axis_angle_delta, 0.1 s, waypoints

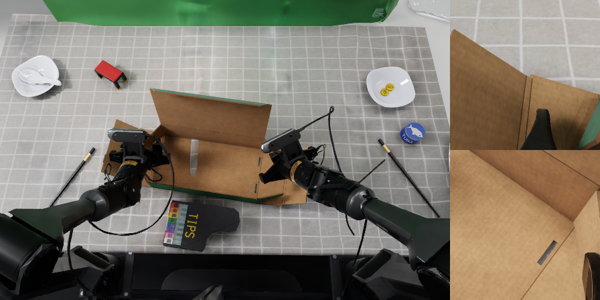R 271 -104 60, 52 32 -79, 50 -87 -3, 3. L 310 220 43, 76 -4 -65, -5 -100 0, 47. Camera 2 2 856, 34 2 -94, 2 -100 -2

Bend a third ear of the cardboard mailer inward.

right position: 0.0 0.0 0.0; rotation: -0.36 -0.69 0.63 0.1; gripper: 0.0
left position: -0.1 -0.2 -0.8; rotation: 0.35 0.93 -0.10 2.1; gripper: 3.8
